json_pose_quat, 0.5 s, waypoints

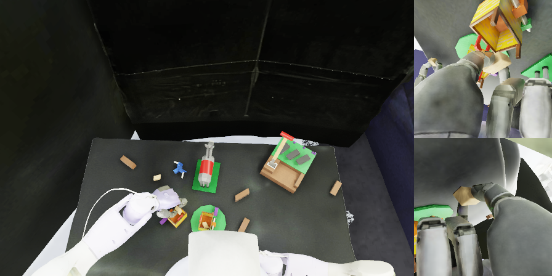R 202 -41 36, -14 49 -86, -94 -34 -4, 15, tips -36 -92 190, -36 -114 192, -18 -81 94, 4 -77 91, 19 -89 78. L 382 138 103, -9 -18 -98, 79 -61 4, 15, tips -40 89 191, -38 113 191, -19 77 97, 5 76 97, 19 85 80. Camera 75 38 1285, 47 -2 -88, -2 -100 1
{"right": {"position": [0.202, -0.041, 0.036], "rotation": [0.168, -0.793, 0.549, 0.206], "gripper": 0.015, "thumb": [-0.036, -0.092, 0.190], "index": [-0.036, -0.114, 0.192], "middle": [-0.018, -0.081, 0.094], "ring": [0.004, -0.077, 0.091], "little": [0.019, -0.089, 0.078]}, "left": {"position": [0.382, 0.138, 0.103], "rotation": [0.061, 0.893, 0.439, -0.082], "gripper": 0.015, "thumb": [-0.040, 0.089, 0.191], "index": [-0.038, 0.113, 0.191], "middle": [-0.019, 0.077, 0.097], "ring": [0.005, 0.076, 0.097], "little": [0.019, 0.085, 0.080]}}

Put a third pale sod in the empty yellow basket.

{"right": {"position": [0.201, -0.041, 0.036], "gripper": 0.000, "thumb": [-0.037, -0.092, 0.191]}, "left": {"position": [0.383, 0.143, 0.095], "rotation": [0.069, 0.894, 0.435, -0.086], "gripper": 0.000}}
